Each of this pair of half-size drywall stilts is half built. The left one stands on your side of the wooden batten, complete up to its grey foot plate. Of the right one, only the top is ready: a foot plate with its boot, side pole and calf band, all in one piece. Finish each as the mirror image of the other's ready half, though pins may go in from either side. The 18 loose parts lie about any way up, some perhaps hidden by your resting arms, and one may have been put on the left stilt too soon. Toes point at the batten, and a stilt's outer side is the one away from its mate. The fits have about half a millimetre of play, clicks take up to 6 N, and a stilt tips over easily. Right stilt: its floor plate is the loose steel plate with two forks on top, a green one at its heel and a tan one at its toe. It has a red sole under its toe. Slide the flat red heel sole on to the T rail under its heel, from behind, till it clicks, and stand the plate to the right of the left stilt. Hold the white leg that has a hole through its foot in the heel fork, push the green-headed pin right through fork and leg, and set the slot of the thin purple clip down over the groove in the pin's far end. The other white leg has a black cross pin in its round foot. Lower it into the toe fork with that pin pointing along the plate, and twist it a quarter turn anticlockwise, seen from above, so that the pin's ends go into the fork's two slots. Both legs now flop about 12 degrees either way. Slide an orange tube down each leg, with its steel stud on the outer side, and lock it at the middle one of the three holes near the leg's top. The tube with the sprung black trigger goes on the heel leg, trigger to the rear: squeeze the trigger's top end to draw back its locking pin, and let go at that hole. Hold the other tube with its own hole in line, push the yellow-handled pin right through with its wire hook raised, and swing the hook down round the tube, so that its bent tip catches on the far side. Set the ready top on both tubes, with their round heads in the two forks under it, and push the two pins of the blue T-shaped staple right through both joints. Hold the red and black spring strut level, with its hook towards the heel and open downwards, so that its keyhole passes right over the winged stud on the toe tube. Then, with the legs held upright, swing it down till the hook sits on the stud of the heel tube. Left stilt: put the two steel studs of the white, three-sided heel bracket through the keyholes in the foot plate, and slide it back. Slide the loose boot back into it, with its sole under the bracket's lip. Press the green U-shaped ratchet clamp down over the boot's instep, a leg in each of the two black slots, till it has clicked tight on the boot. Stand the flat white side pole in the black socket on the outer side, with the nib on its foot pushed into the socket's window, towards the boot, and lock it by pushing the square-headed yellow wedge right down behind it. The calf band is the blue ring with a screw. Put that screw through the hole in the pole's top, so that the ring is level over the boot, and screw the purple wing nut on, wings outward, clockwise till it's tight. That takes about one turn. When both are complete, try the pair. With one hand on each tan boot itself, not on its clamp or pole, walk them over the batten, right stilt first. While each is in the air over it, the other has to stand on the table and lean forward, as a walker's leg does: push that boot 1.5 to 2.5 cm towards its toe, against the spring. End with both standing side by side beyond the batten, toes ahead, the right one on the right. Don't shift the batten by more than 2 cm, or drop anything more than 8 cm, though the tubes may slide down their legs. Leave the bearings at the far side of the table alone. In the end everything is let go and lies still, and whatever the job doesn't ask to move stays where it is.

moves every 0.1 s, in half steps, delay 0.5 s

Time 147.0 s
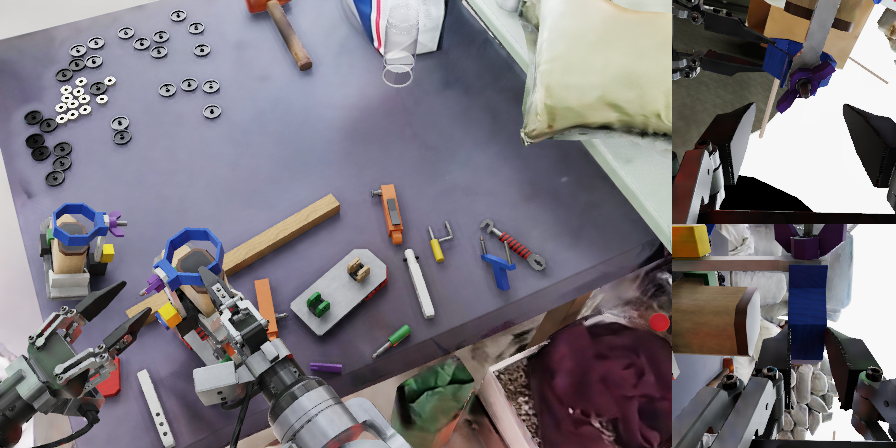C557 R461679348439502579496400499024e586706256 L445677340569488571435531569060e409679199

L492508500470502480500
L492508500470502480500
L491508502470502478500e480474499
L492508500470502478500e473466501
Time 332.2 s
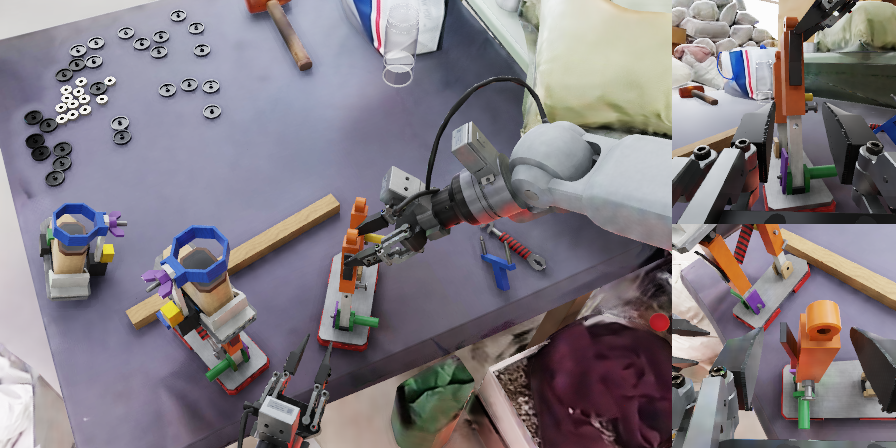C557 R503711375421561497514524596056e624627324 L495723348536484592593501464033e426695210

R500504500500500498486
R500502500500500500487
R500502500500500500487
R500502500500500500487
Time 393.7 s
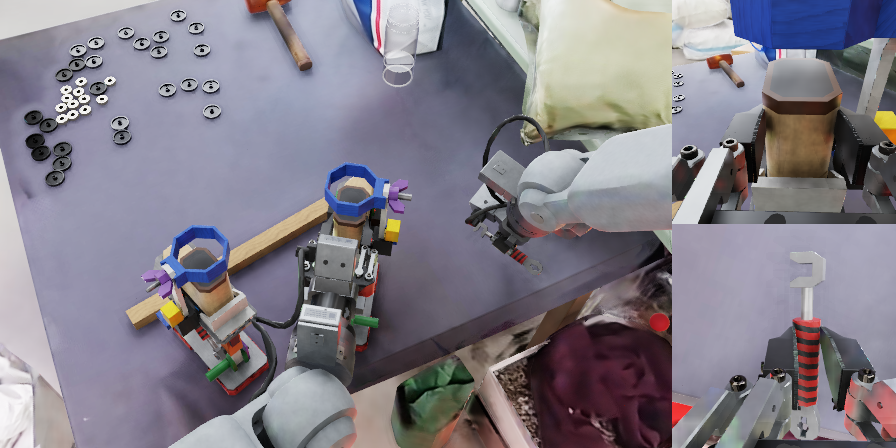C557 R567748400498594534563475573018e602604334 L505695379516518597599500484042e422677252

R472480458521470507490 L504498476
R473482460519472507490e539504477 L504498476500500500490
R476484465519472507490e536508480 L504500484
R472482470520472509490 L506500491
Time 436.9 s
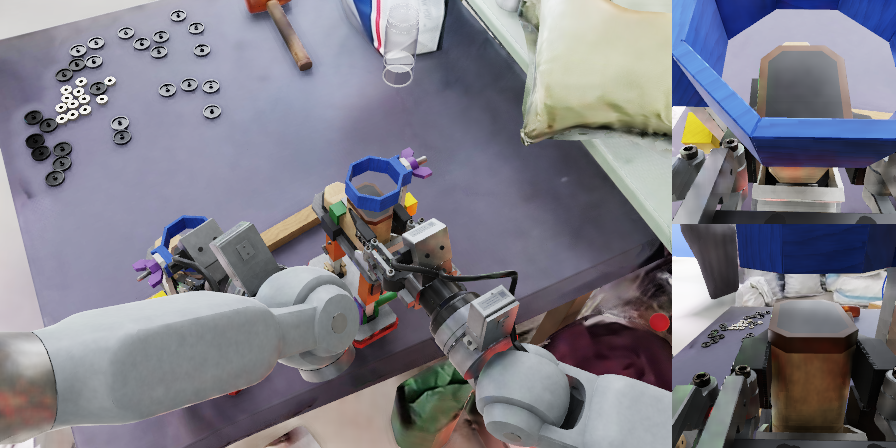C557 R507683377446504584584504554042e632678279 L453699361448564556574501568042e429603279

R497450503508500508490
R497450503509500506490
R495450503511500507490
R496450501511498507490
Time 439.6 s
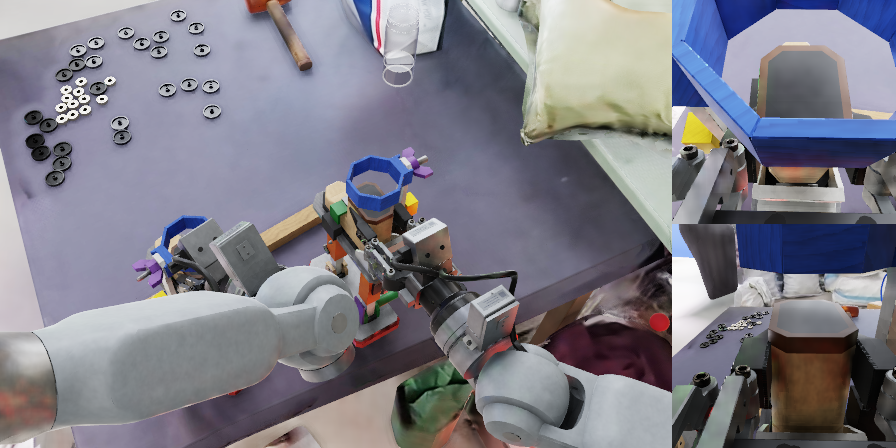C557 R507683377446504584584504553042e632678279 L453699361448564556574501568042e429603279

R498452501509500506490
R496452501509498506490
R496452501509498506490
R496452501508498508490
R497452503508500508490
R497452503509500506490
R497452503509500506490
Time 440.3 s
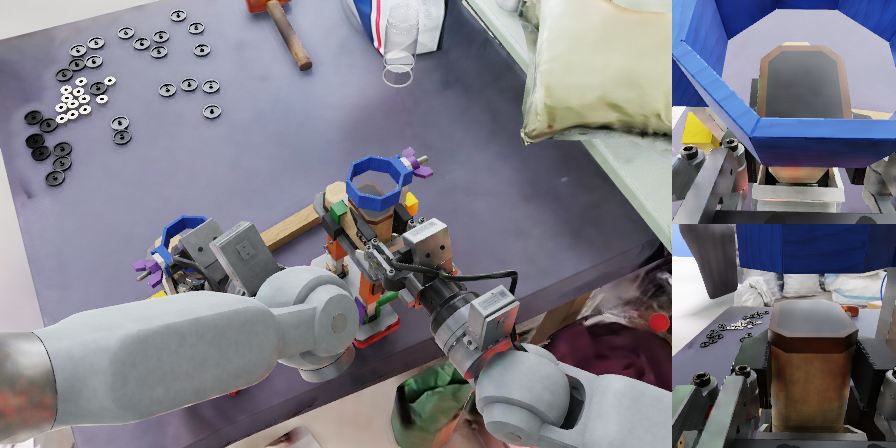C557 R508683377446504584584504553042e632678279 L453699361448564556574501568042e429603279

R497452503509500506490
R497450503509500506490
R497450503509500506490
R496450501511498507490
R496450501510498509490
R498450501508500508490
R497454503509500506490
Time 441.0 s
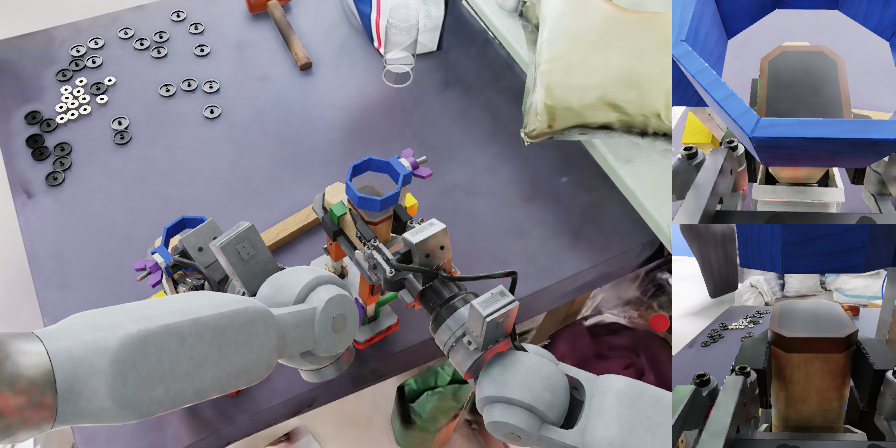C557 R507684377446505584584504554042e632678279 L453699361448564556574501568042e429603279

R497454503509500506490
R497454503509498506490
R498454501509498506490
R497454503509500506490
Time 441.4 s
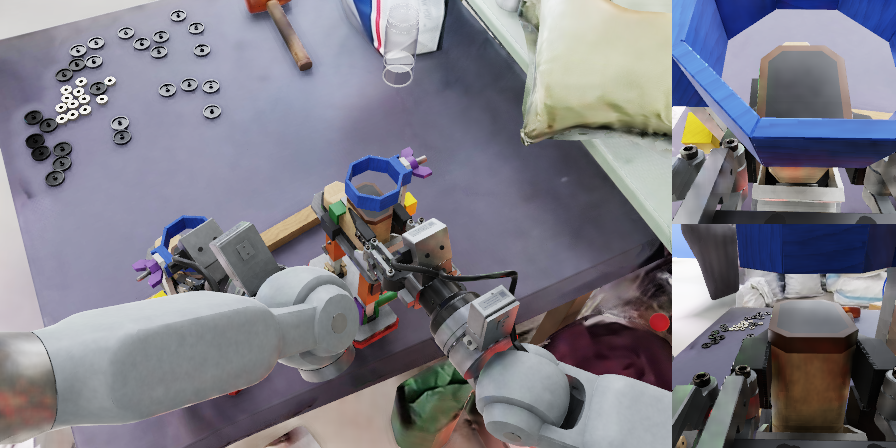C557 R507683377446504584584504554042e632678279 L453699361448564556574501568042e429603279

R484442521509500506490
R470430538509500506490
R462420546510498509490
R462420546510498509490
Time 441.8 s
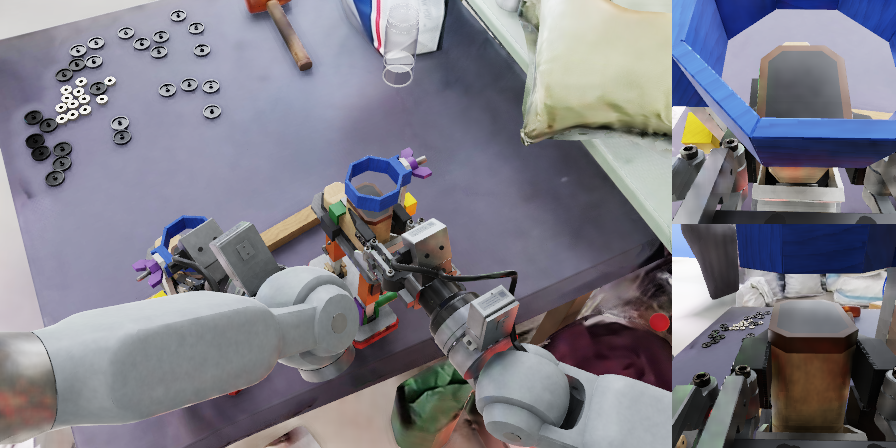C557 R507683377446504584584504554042e632678279 L453699361448564556574501568042e429603279

R461434548509498506490
R458442551509498506490
R457452555507498506490
R455456557507498506490
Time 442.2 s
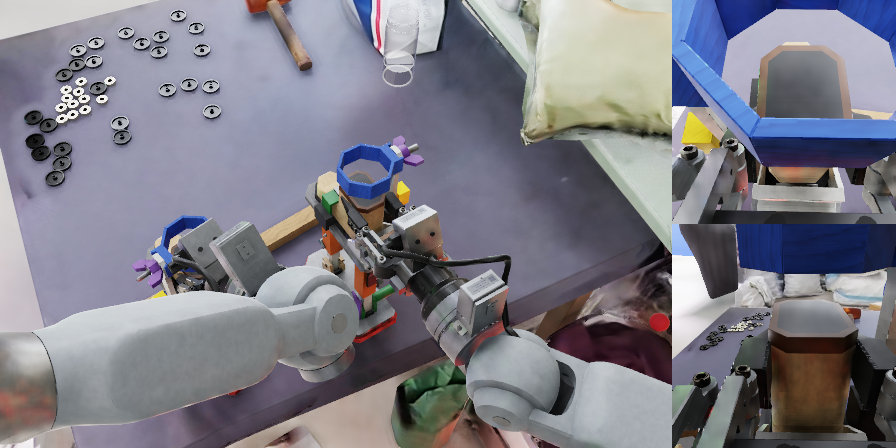C557 R504681381446505584584504554042e628680282 L453699361448564556574501568042e429603279

R454454559509500506490
R456454559509500506490
R456454561509498506490
R456454561509498506490
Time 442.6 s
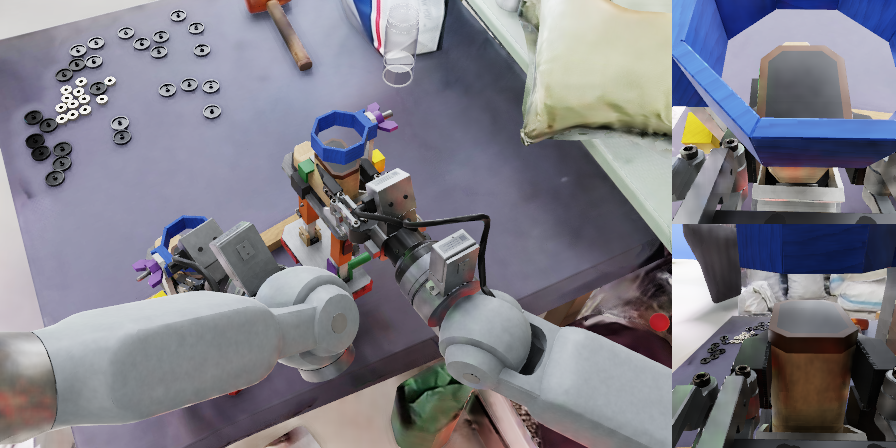C557 R496677390445504583583504555042e619684289 L453699361448564556574501568042e429603279

R456454559509500506490
R456452559509500506490
R456452559509498506490
R456450561509498506490
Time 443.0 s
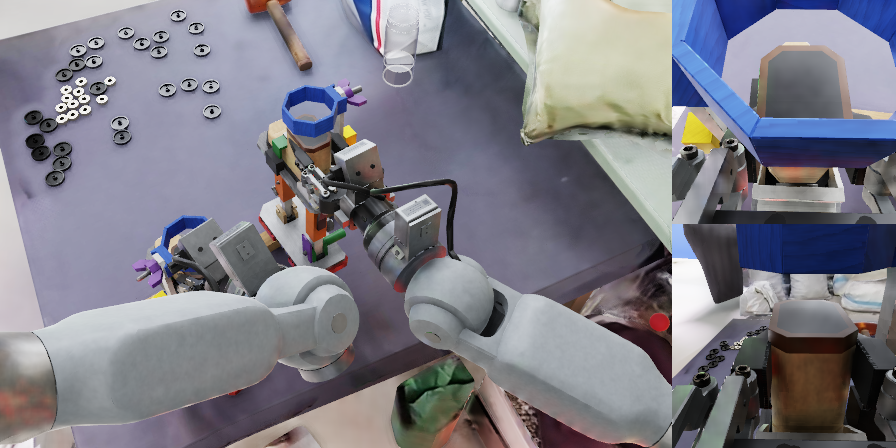C557 R486677401444504583583504556042e608687296 L453699361448564556574501568042e429603279

R456450561509500506490
R456448561508500508490
R454448560508498508490
R456448561509498506490
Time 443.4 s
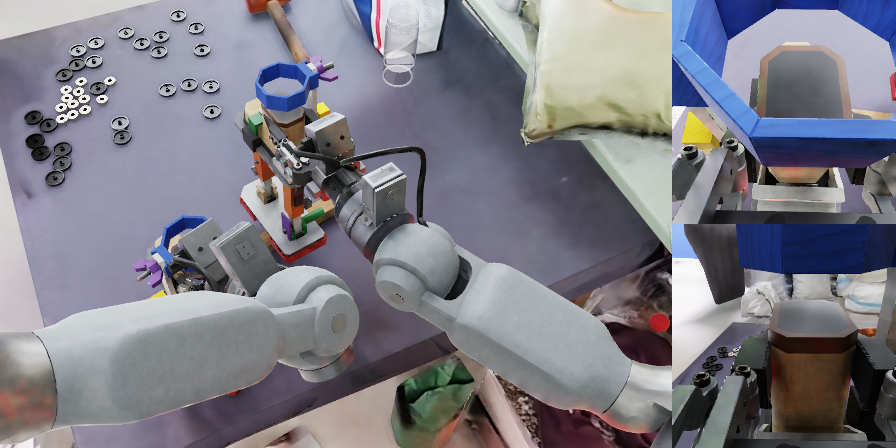C557 R477678412443504582582504557042e597687303 L453699361448564556574501568042e429603279

R458448560509500506490
R464446553509500506490
R472446538508500508490
R481458526508500508490
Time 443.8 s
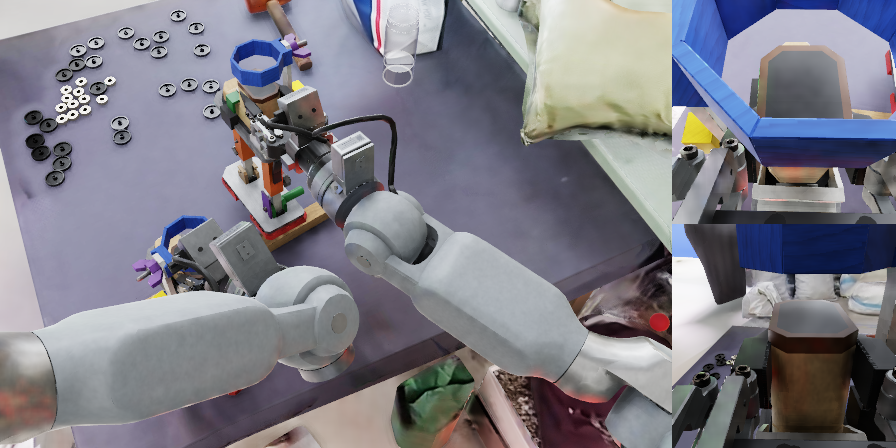C557 R468678423442505582582504558042e586685310 L453699361448564556574501568042e429603279

R485470517509498506490
R486474513509498506490
R491464510509500506490
R492456506508500508490
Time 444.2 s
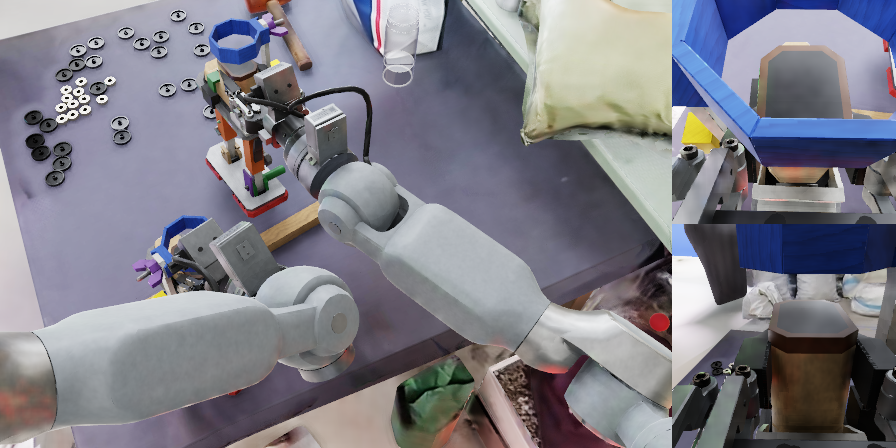C557 R461679433442505581581504558042e576682315 L453699361448564556574501568042e429603279

R493452502510498509490
R493456502510498509490
R493460502508500508490
R494464500507500506490
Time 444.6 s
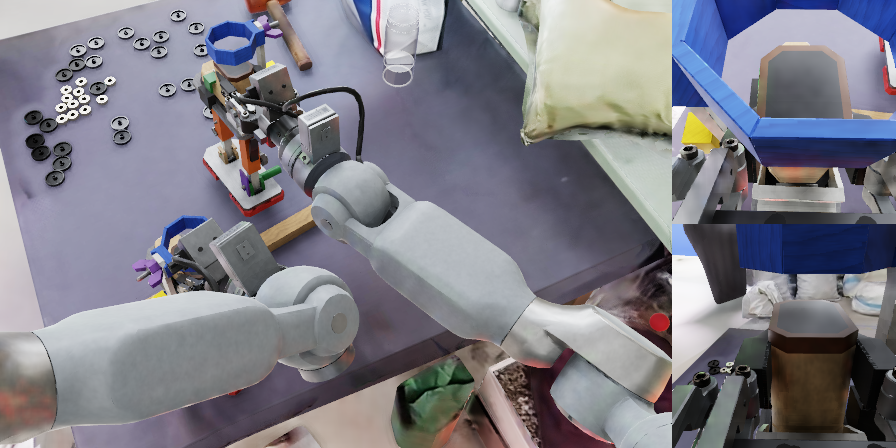C557 R459683436442505581581504558042e572681316 L453699361448564556574501568042e429603279

R494462500507498506490e502490509
R494456500508498508490e504490509
R497448505509500506490
R497440505510500509490
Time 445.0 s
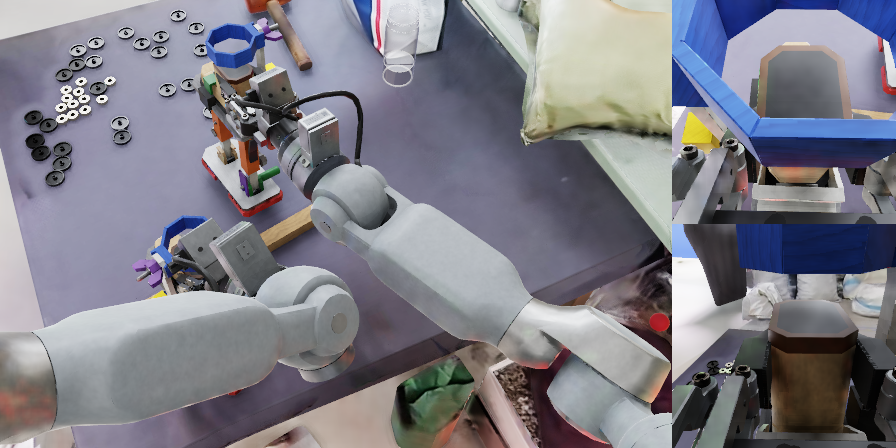C557 R459685437442504581581504558042e571681316 L453699361448564556574501568042e429603279

R495440505508500508490
R495442505508498508490
R495444503509498506490
R495442505509500506490
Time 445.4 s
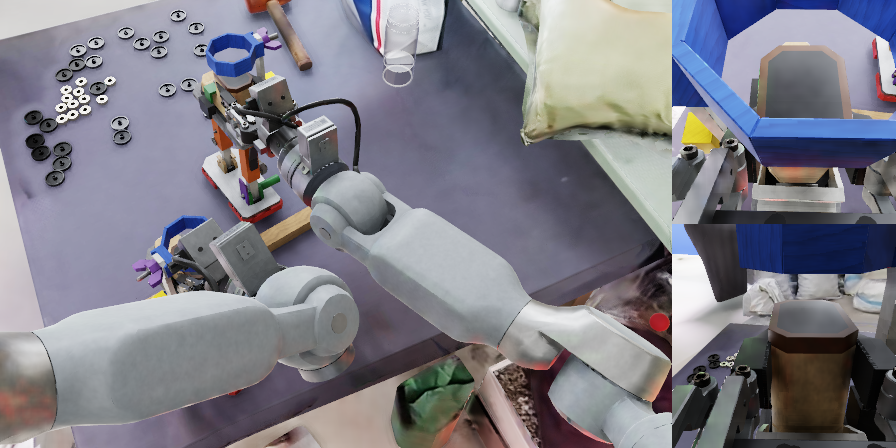C557 R458688436442505581581504558042e572681316 L453699361448564556574501568042e429603279

R495442505508500508490
R493442502508498508490
R493440502508498508490
R493440502508498508490
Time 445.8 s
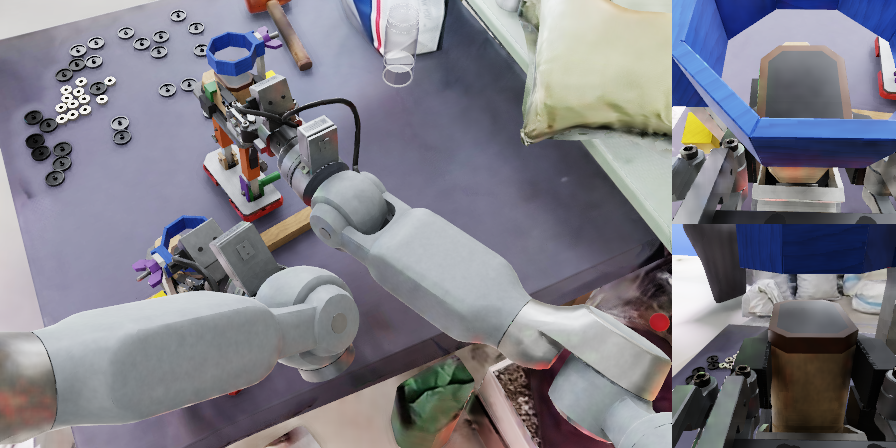C557 R458688436442505581581504558042e572681316 L453699361448564556574501568042e429603279

R493442504508500508490
R495442505508500508490
R495440503508498508490
R493440502508498508490
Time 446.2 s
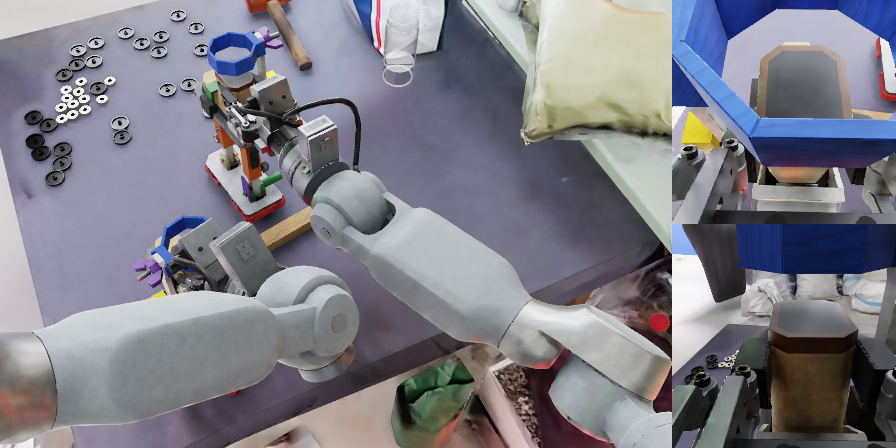C557 R459688436442505581581504558042e572681316 L453699361448564556574501568042e429603279

R495440505508500508490
R495442505508500508490
R493442502508498508490
R493442502508498508490
R495442505508500508490
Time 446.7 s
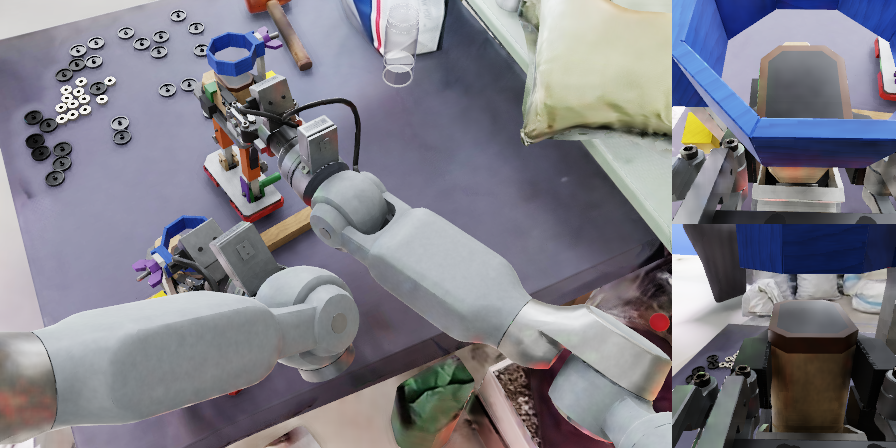C557 R459688436442505581581504558042e572681316 L453699361448564556574501568042e429603279

R495442505508500508490
R495442505508500508490
R495442503508498508490
R495442503508498508490
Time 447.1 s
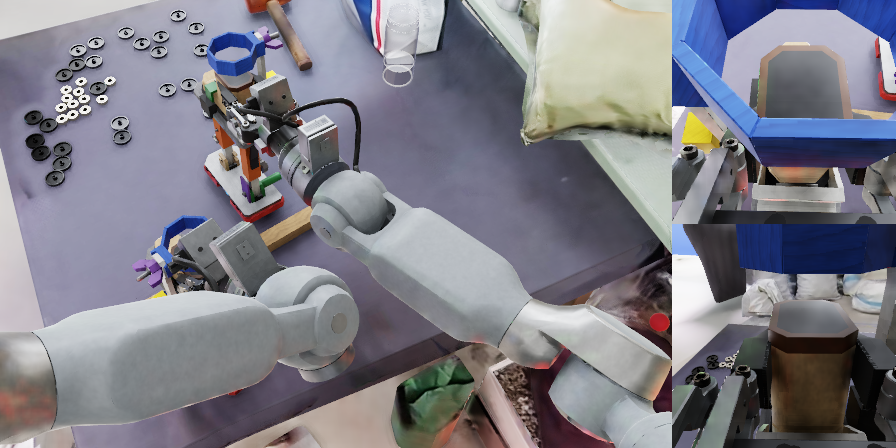C557 R459688436442505581581504558042e572681316 L453699361448564556574501568042e429603279

R495442505509500506490
R495442505508500508490
R495442505508500508490
R493440502508498508490
R493440502508498508490
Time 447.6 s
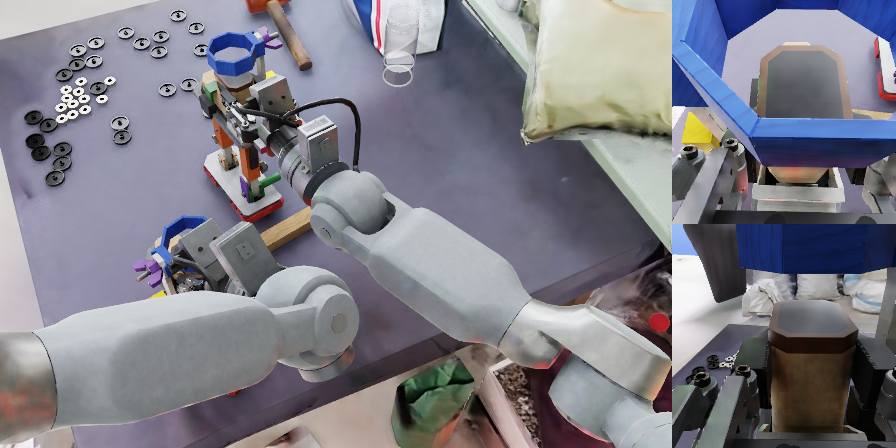C557 R458688436442505581581504558042e572681316 L453699361448564556574501568042e429603279

R493440502508498508490
R495440505508500508490
R495440505508500508490
R495440505510500509490
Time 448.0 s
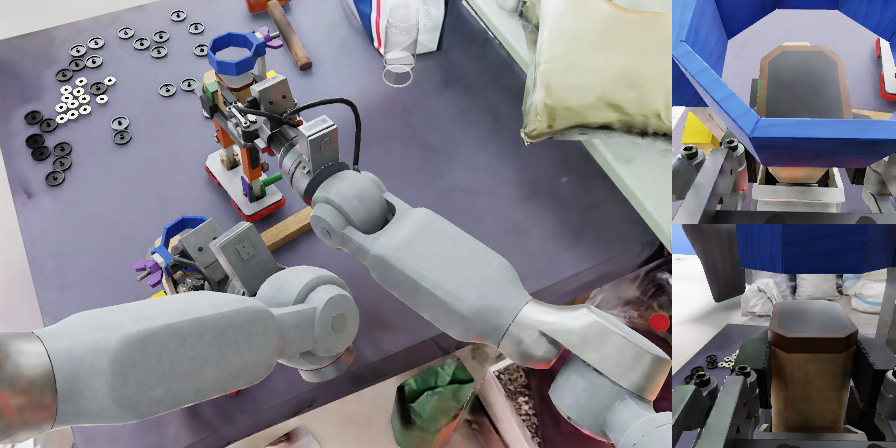C557 R459688436442505581582504558042e572681316 L453699361448564556574501568042e429603279

R493440502510498509490
R493442502508498508490
R493444502509498506490
R495444505509500506490
R495452503508500508490
R495460503508500508490
R493466502508498508490
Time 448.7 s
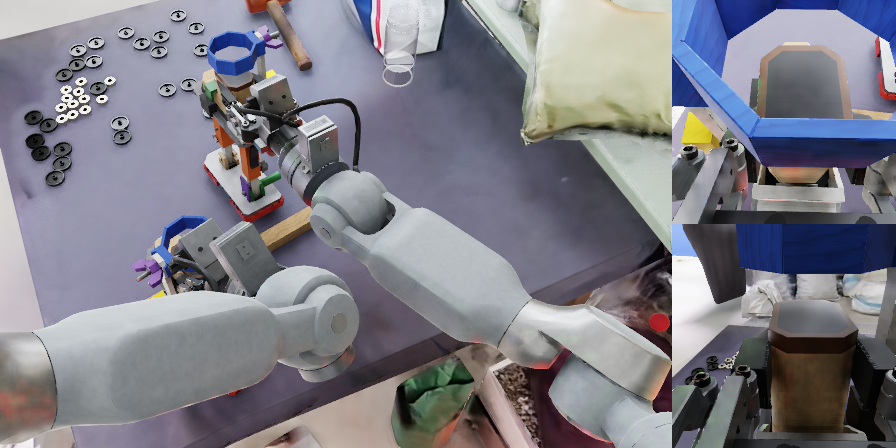C557 R459688436442504581581504558042e572681316 L453699361448564556574501568042e429603279

R491472502507498506490
R494472500507498506490
R494470499508498508490
R497476495507500506490
R498482493507500506490
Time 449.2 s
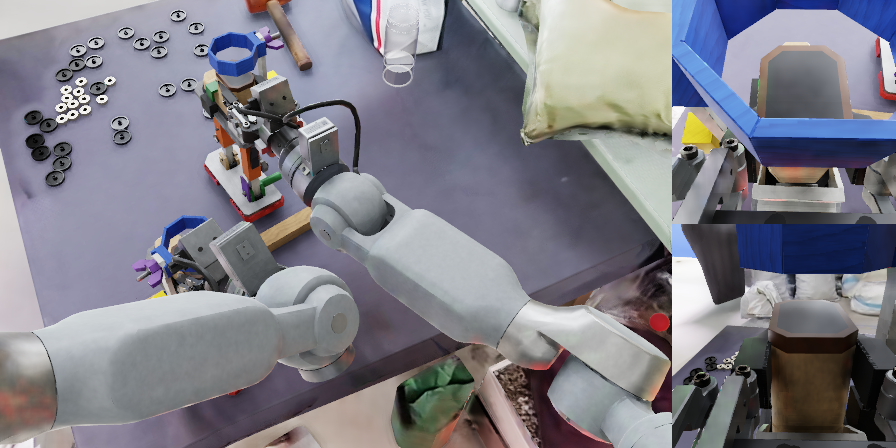C557 R459689436442504581582504558042e571681316 L453699361448564556574501568042e429603279

R496482493507500506490
R498486493505498505490e505496503
R499490496e507494506
R499494496
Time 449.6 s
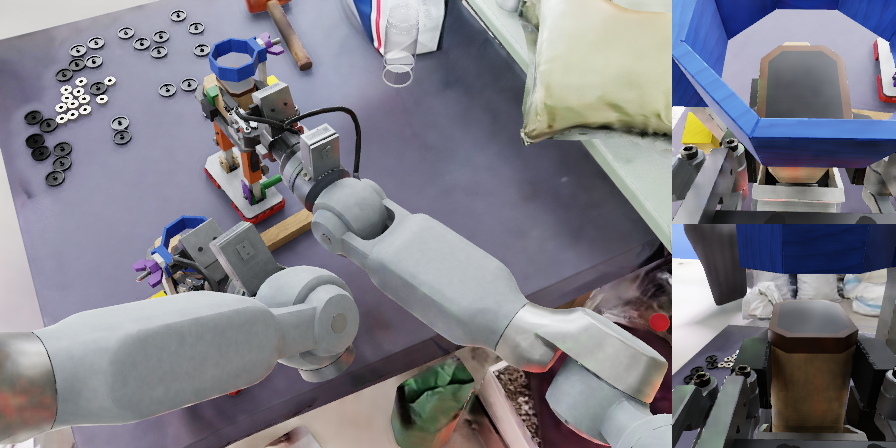C557 R459691436442503581581504558042e571682315 L453699361448564556574501568042e429603279

R497496495
R500500494
R500504492
R500508492
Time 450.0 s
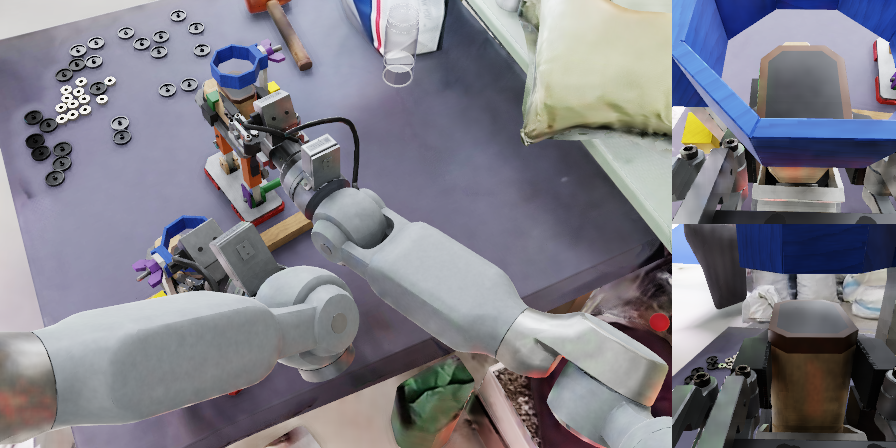C557 R459692435442501581581505558042e571682315 L453699361448564556574501568042e429603279

R498506493
R498506493
R497506495
R497506495
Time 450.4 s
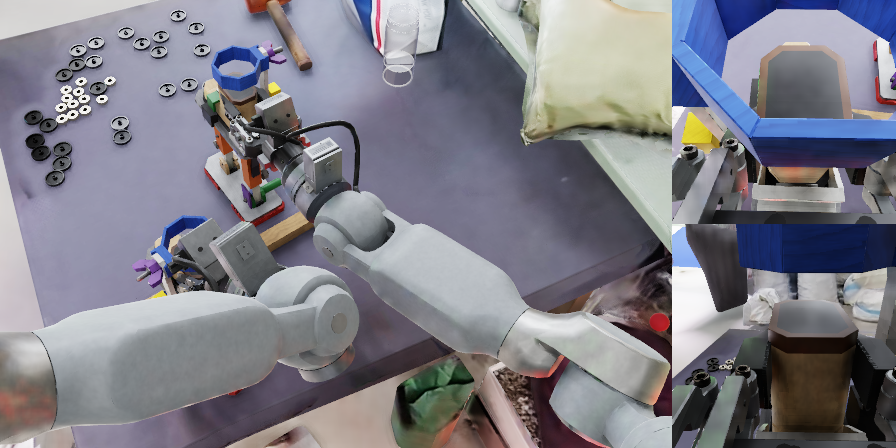C557 R459693435442499581581505558042e572682315 L453699361448564556574501568042e429603279

R497506495
R497506495
R497506495
R497506495
R494506500 L506500491
R488506507 L515500483
R485508511 L518498478
R487508511 L520498478
R487508511 L514484485
R486508513 L509470490
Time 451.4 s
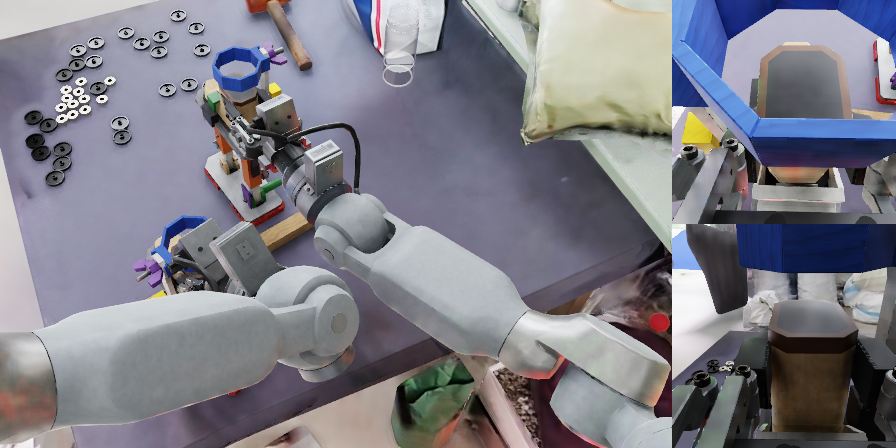C557 R459693434442498581581505558042e572682315 L453699361448564556574501568042e429603279

R490508506 L505454497
R494508499 L499442504
R497506497e506492508 L499436512
R497506497e506492510 L500440515
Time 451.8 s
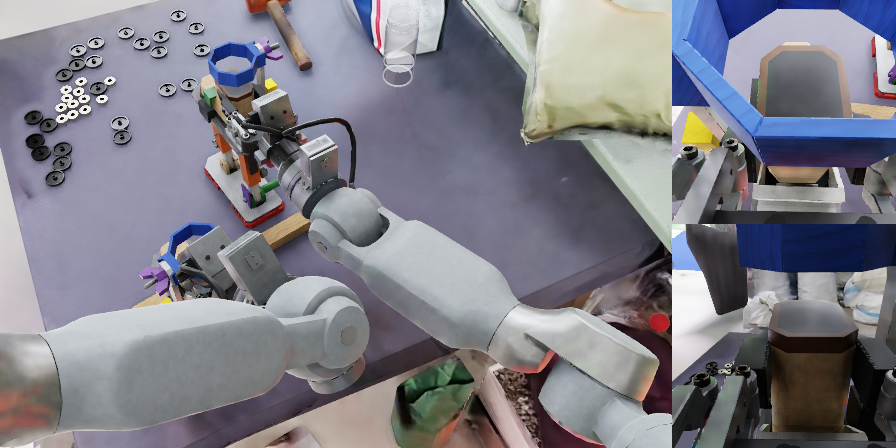C557 R458693437442498581581505558042e568681316 L456699358448564556574501568042e429602279

R495506495 L499450510
R497506495 L498464510
R499506496 L499466510
R497506497 L499464510
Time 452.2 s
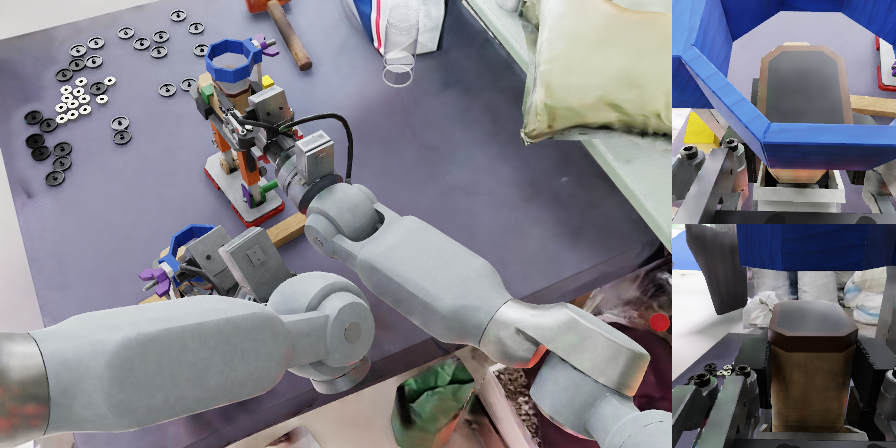C557 R456693439442498581581505558042e566680317 L457694355448566554574503568042e429599278

R497506497 L499462510
R497506495 L499462510
R497506495 L499462510
R497506495 L499464510
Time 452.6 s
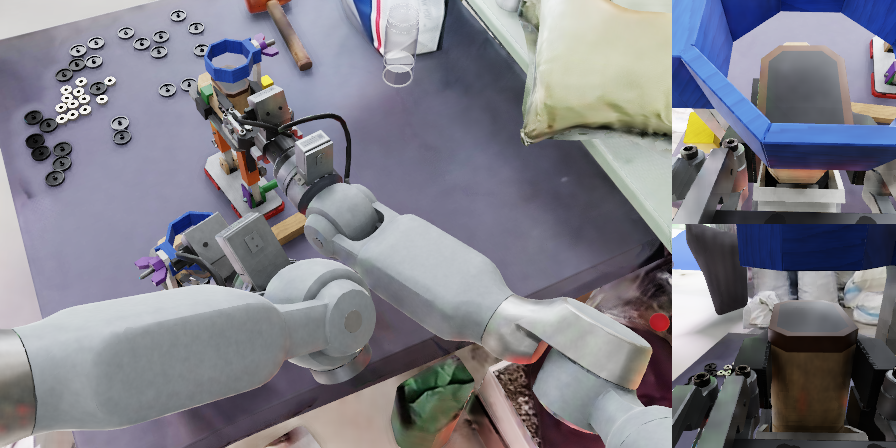C557 R456693439442498581581505558042e567679318 L457689355448566554574503567042e428596276

R497506495e507494506 L499470510
R497506495e506494508 L498474510
R497506495 L498478510
R497506495 L499478510
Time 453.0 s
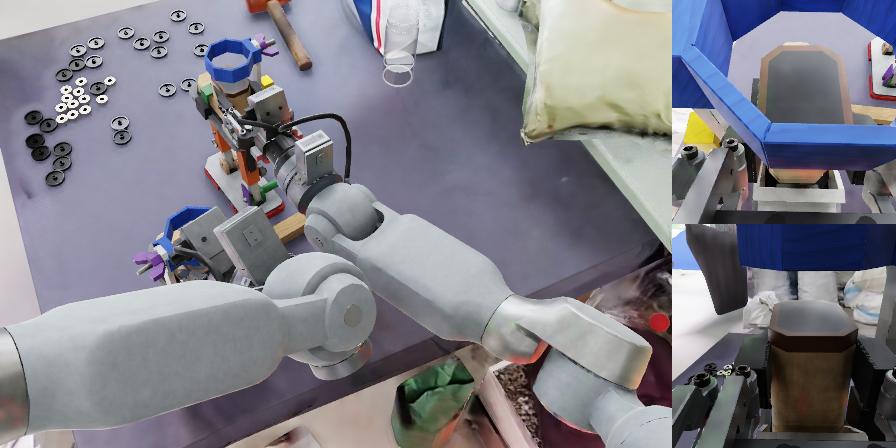C557 R456693439442498581581505558042e567679318 L457686355448566554574503567042e428594275

R497506495 L499478510
R497506495 L499478510
R497506497 L499478510
R497506497 L499478510
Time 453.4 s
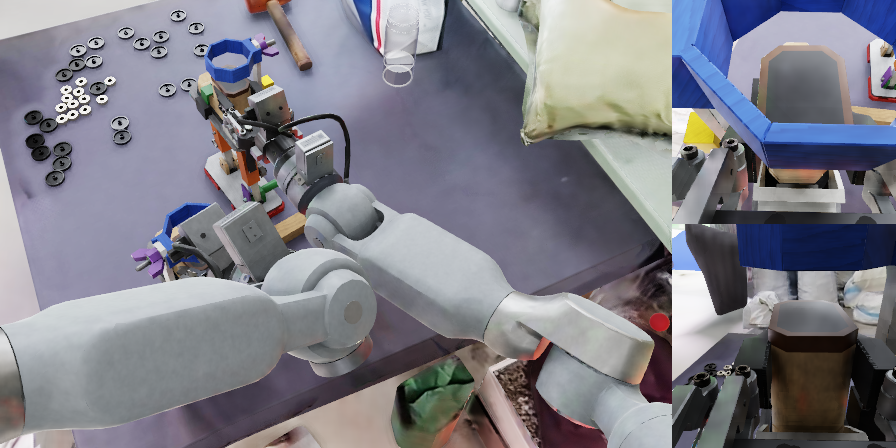C557 R456693439442498581581505558042e567678319 L457685356448566554574503567042e428593275

R497506495 L500482508
R497506495 L499488506
R497506495 L499494504
R497506495 L498496501
R497506495 L498496501
R497506495 L485494527
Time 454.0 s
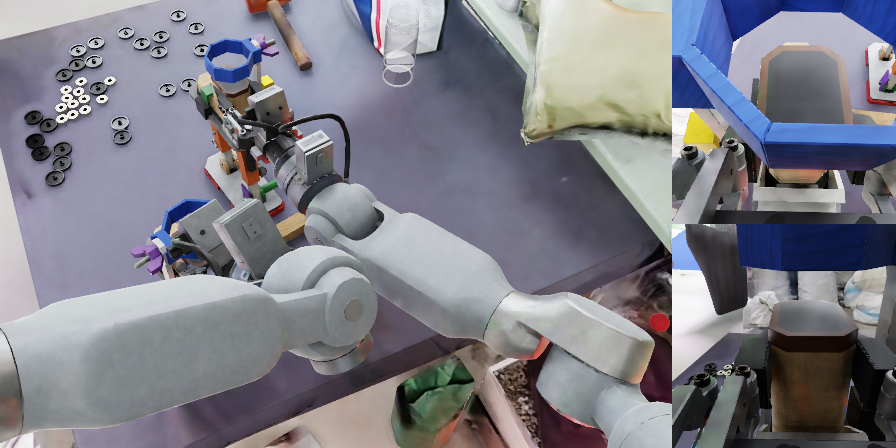C557 R456693439442498581581505558042e567678319 L457683356448565555574502567042e428593275

R497506495 L470492552500504500490
R497506495 L460492568
R497506495 L455492565502500500490
R497506495 L457494563502502500490
R497506495 L459494564e487530503
R497506495 L457492565502502500490e488534505
